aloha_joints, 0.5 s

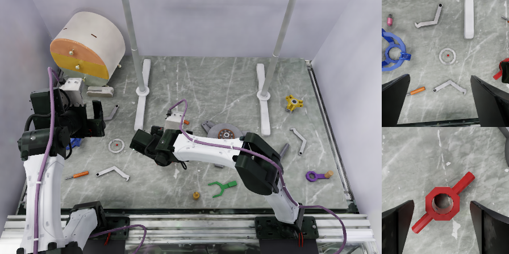R joints 67 123 97 -51 43 71, 260 72 69, 69 -12 -71, -17 -99 0, 82. L joints 10 53 61 -50 11 6, 254 320 240, 75 -8 -65, -5 -100 7, 90. Camera -175 42 954, 51 -4 -86, -1 -100 4
[0.174, 0.919, 1.072, -0.872, 0.199, 0.103, 1.00, 1.164, 2.154, 1.686, -0.882, 0.755, 1.245, 0.90]

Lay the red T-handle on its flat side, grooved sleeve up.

[0.174, 0.919, 1.072, -0.872, 0.199, 0.103, 1.00, 1.169, 2.175, 1.596, -0.771, 0.755, 1.254, 0.91]
